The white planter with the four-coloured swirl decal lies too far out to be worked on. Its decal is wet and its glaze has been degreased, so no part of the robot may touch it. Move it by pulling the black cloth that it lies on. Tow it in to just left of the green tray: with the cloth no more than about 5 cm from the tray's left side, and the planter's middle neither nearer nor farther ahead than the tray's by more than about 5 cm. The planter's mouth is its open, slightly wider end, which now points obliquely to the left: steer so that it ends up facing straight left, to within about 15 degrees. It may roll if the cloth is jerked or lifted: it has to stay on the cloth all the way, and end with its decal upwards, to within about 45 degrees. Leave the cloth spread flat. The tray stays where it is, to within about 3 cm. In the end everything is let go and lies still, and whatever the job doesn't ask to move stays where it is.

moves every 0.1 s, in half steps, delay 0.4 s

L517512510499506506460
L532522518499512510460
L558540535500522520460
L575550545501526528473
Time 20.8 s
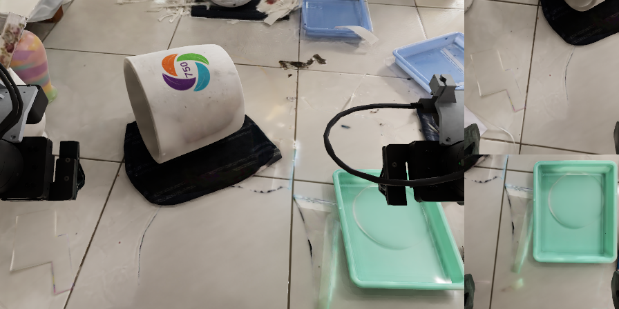C551 R559601319498590544600501502098 L438600320500589545600499501098

L593566553500534536483
L596578561499536542500
L597592567499536546500
L595596569498538550500
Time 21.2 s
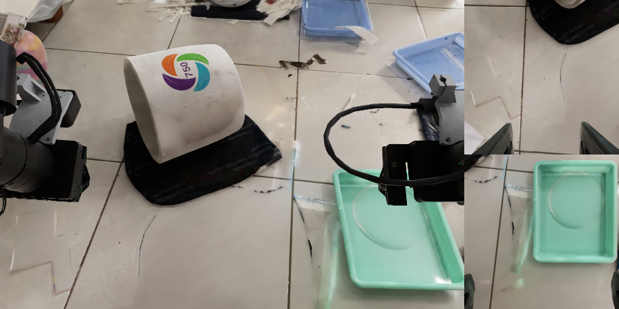C551 R559601319498590544600501502098 L446605324500590544599504490043

L589598568500540550500
L587598570500544552500
L583604568500546554500
L581610570500548554500
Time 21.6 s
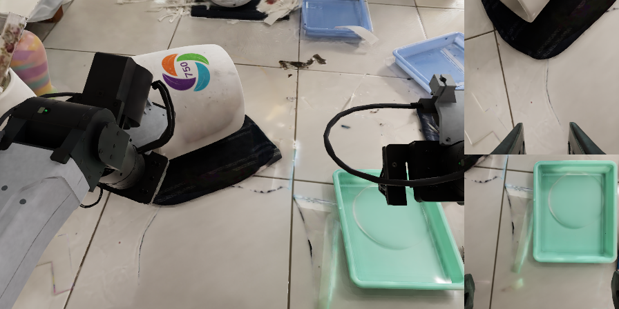C551 R559601319498590544600501502098 L468622336493589544590525464033

L567606566500546550500
L554600560501544548500
L540582555503540541500
L533570550504538537500
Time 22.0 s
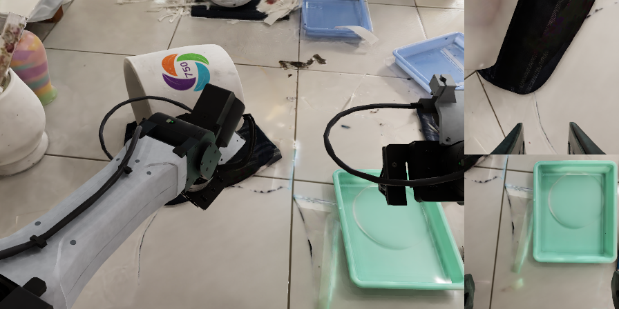C551 R559601319498590544600501502098 L483638346485587546573541446033

L524556541502532532500
L516552534501530528500
L513540530502522520500
L509532525502516514500
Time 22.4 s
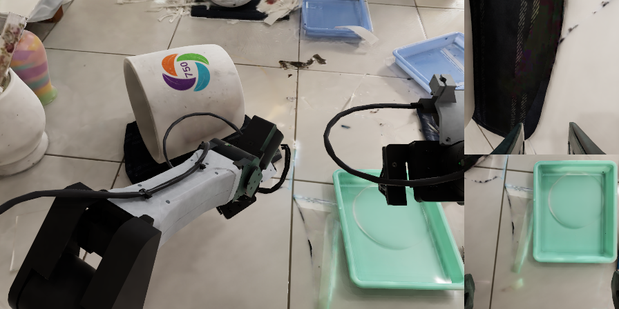C551 R559601319498590544600501502098 L493658355478584549550553432033

L506528519503510510500
L504524517503506506500
L501522512501504506500
L499520510501502506500
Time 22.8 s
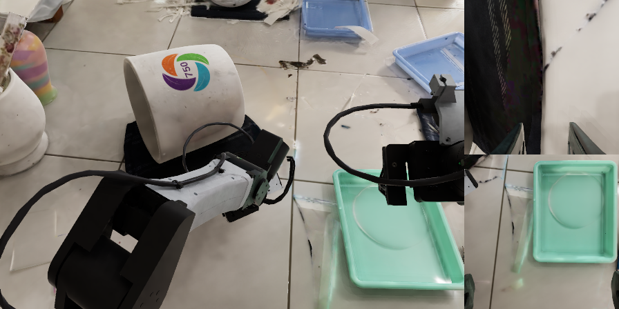C551 R559601319498590544600501502098 L495668360475582552534558426033

L497514508
L497508508
L499508506
L499508506
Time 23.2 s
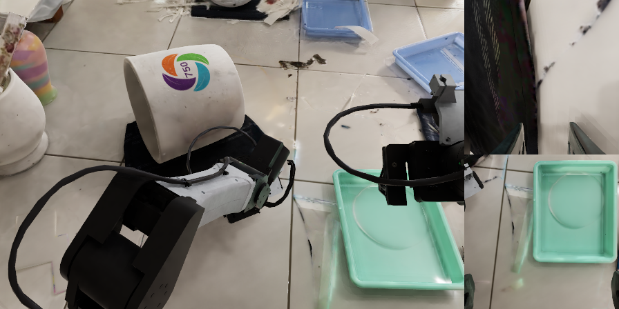C551 R559601319498590544600501502098 L496671362475581553532559426033

L499508506
L499508506
L500508504
L500508502
L500508500
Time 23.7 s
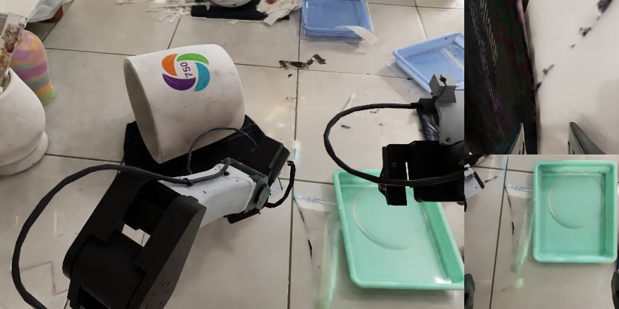C551 R559601319498590544600501502098 L496671362475581554532559426033

L502508500
L502508500
L502508498
L502508498
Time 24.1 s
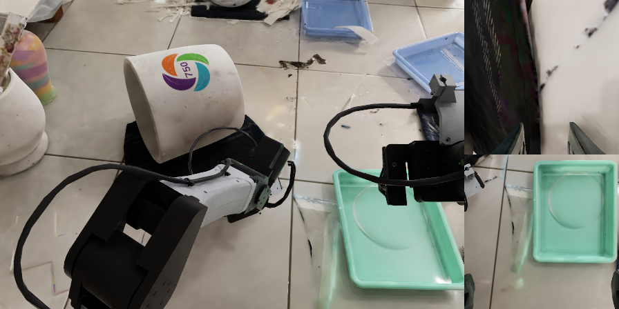C551 R559601319498590544600501502098 L495671363474579555531561427033

L502508498
L497506512
L491504525
L489504527
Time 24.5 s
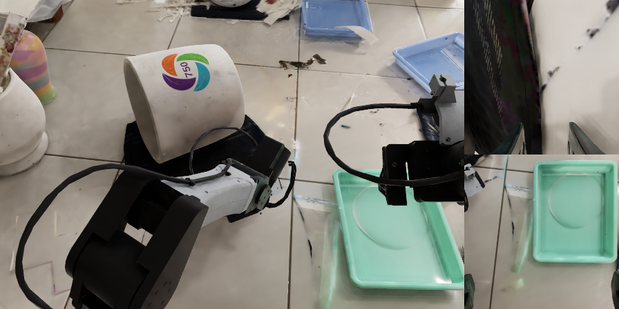C551 R559601319498590544600501502098 L495671363473579555530561427033

L485506523
L486508517496500496494
L487510513496500498494
L489514509496500498493
L491516505
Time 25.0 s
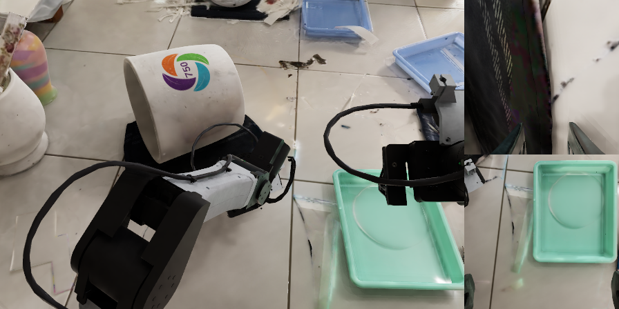C551 R559601319498590544600501502098 L495671366473578556529562427032

L492518501496500496492
L492522497496500496493
L492520497496498498489
L492520497496498498492
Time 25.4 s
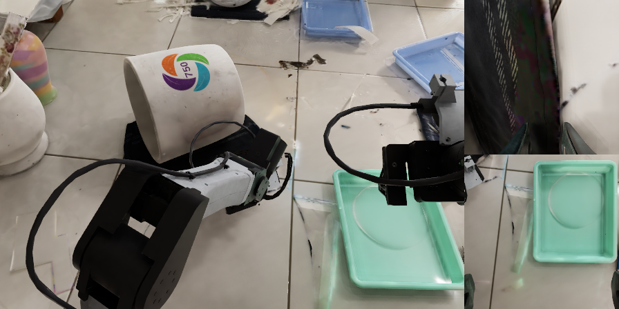C551 R559601319498590544600501502098 L495672368473579556529562427024

L492518495498498496485
L493516493498498496485
L497498490512502503485
L501480488525506509490
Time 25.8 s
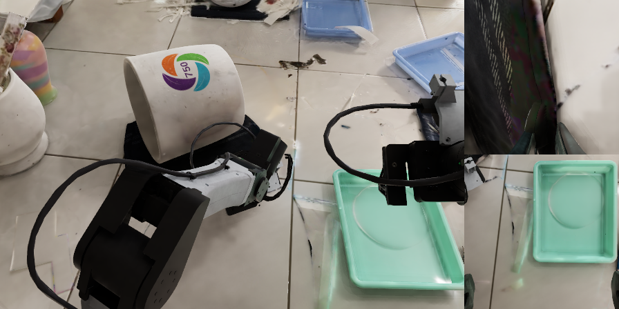C551 R559601319498590544600501502098 L495673367473579555528561426016

L504472486533508514490
L502462486536510516490
L504450486538512518490
L508440483540514521490
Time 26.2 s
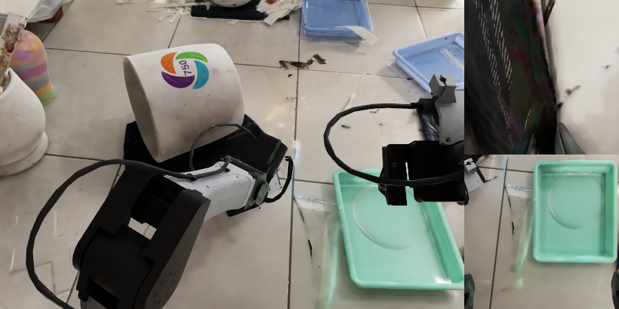C551 R559601319498590544600501502098 L495673367472576559528565429016

L512438479532512520490
L517438478524512519490
L520438480517510514490
L524438483513508510490
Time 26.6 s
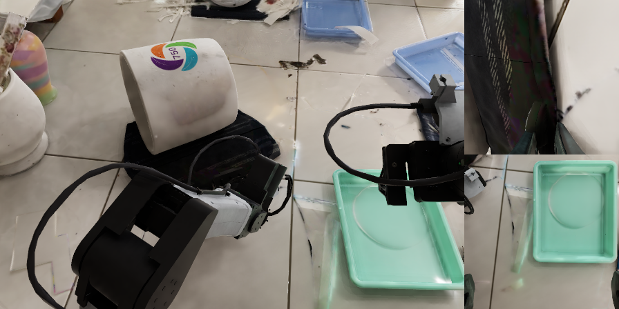C551 R559601319498590544600501502098 L494672369470560575523580445016

L526438485511506505490
L528438485512506503490
L528438487512506503490
L528438487512506501490
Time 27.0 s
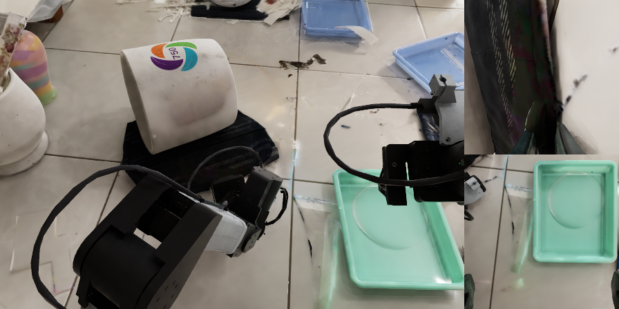C551 R559601319498590544600501502098 L493672368469551580516586451016

L528438487512506501490
L528438487512506501490
L528438485512506501490
L528438487512506501490
L528438487512506501490
L528438487512506501490
L528438487512506501490
L500500500500500500490
hold
L504496498
L504496498
L504496498
L504492496500486498490
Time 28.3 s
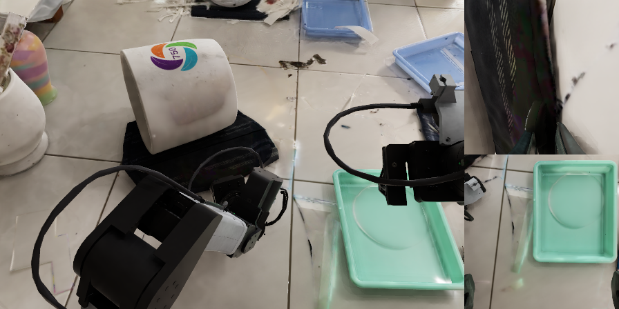C551 R559601319498590544600501502098 L492672368469551580514586451016

L506490497500470498490
L507484495502466496490
L509480495509466493490
L511478493511494491490
L515474494513516489490
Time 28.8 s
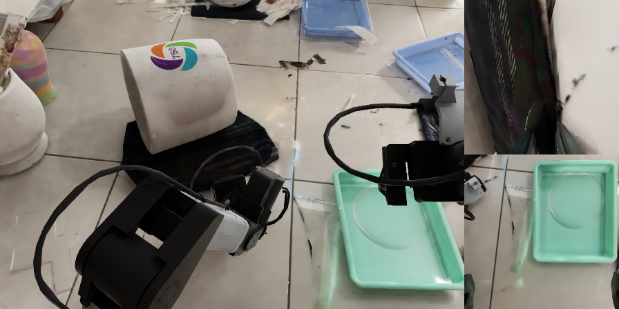C551 R559601319498590544600501502098 L493672368466552578514585450016

L511478489509536493490
L513476487498550498490
L515478488494548501490
L519478490494542503490
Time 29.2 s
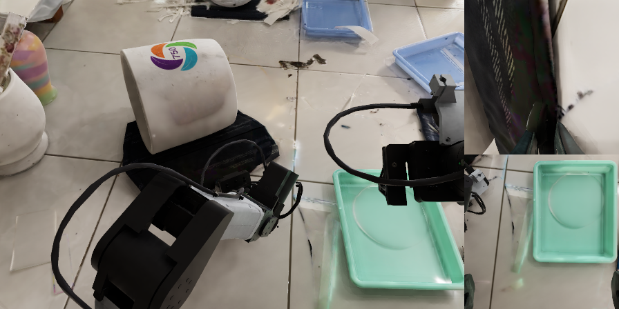C551 R559601319498590544600501502098 L493672368459550576520586454015

L521478490494532503490
L521478490494524503490
L519476490496510504490
L519476490496498504490
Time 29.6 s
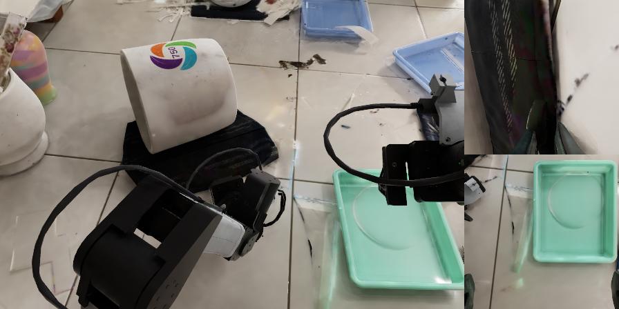C551 R559601319498590544600501502098 L492672368473550582515587453015

L519474492498494502490
L517474494502494500490
L519476492
L517478492
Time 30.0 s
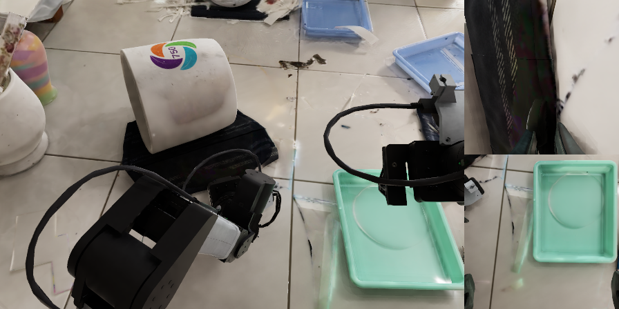C551 R559601319498590544600501502098 L492672368474551582514586451015

L517478492
L517478492
L517478492
L517478494
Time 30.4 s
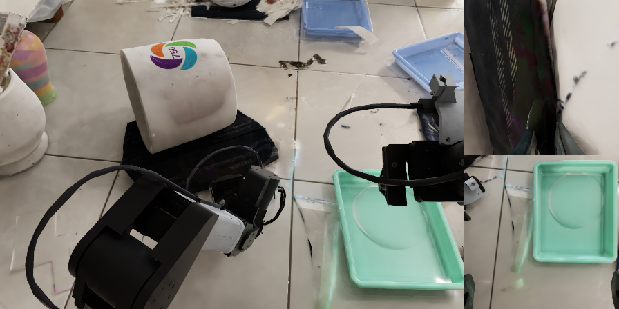C551 R559601319498590544600501502098 L493672368471553580515585449015

L515478494
L515478494
L515478494
L515478494
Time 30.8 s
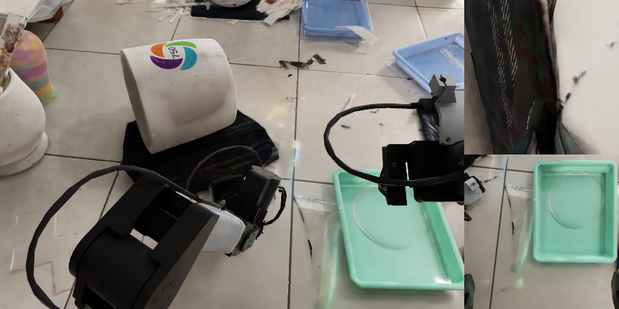C551 R559601319498590544600501502098 L493672367471553580515585449015

L515478494
L515478494
L515478494
L515478494504500500508
L515480494
L515478494
L512480497
L512482499
L510478501
L510474501
L508470499504502496500
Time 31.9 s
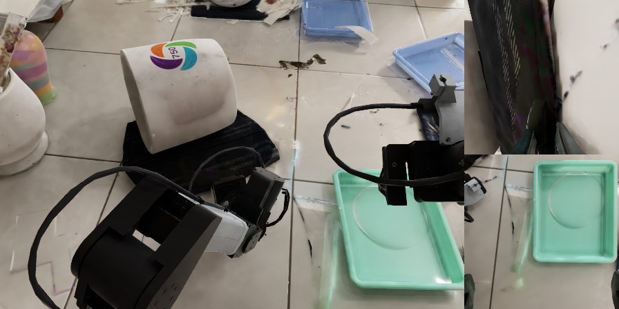C551 R559601319498590544600501502098 L493671367469552580514585450016

L508466501506502497500
L506464503508500497500
L495460506510498497500
L485456508510494497500
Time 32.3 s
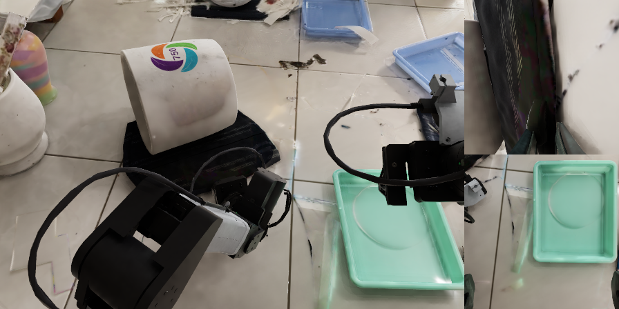C551 R559601319498590544600501502098 L494671366469552580513585449016

L481456508510492499500
L481462508510492499500
L481468508508494499500
L481470510508494499500
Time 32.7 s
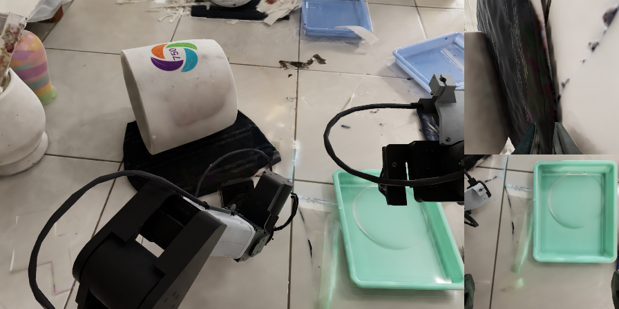C551 R559601319498590544600501502098 L497670365471552581512585449013

L481470510508494499500
L481470510508494499500
L481470510508494497500
L481476508506494497500
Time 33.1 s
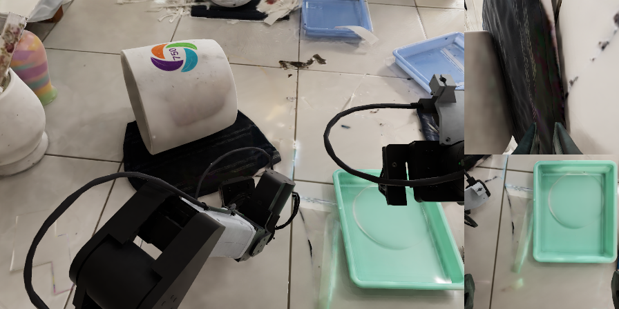C551 R559601319498590544600501502098 L497668365471551581511586450013

L485488504504496498500
L486500502
L488504501
L492502501
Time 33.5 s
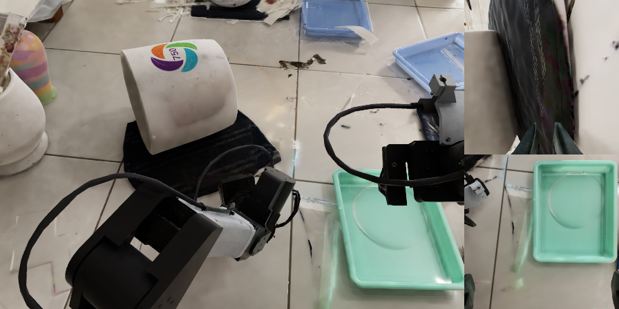C551 R559601319498590544600501502098 L497665365471549582513587453013

hold
hold
hold
L498506496485496494519
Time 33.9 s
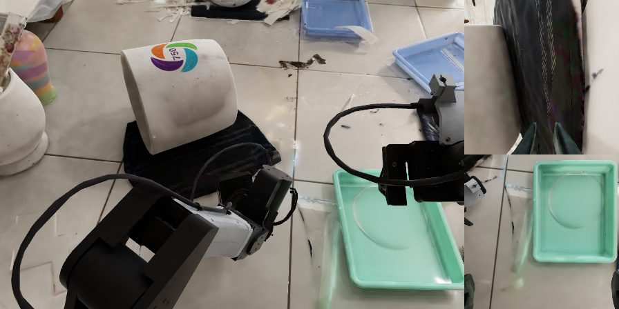C551 R559601319498590544600501502098 L496664365470548582513587453013

L495512491469492486519
L504506500464488476510
L522494517472486463500
L530496519474486459500
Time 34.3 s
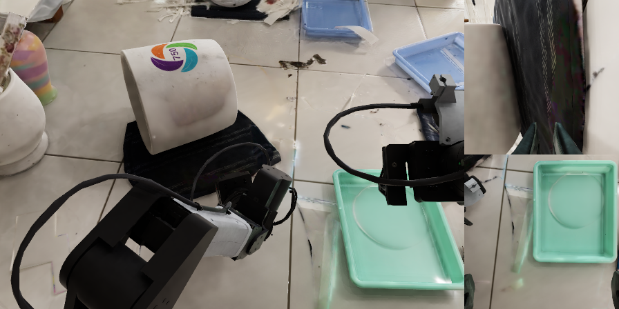C551 R559601319498590544600501502098 L495665365469550581512587451017

L530508516474486461500
L529518513478488467500
L527530511485492474500
L524544505488496483500
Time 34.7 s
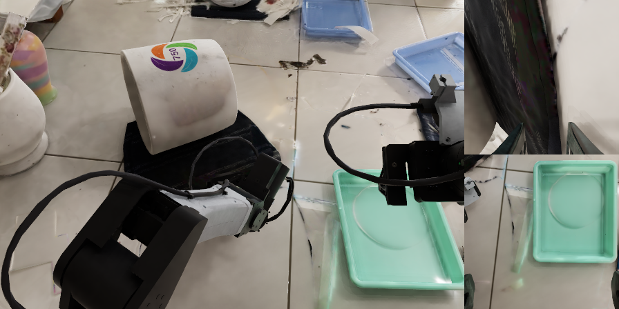C551 R559601319498590544600501502098 L491668362464568565516573433031

L518546502489498489500
L516542504491498491500
L513534506493498493500
L513528506495498493500
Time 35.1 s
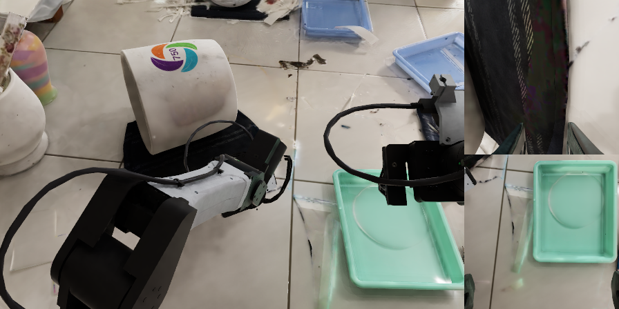C551 R559601319498590544600501502098 L492667363470577556529564429031

L515524506495498493500
L515524506495498493500
L515522506497500494500
L513524506494500495500
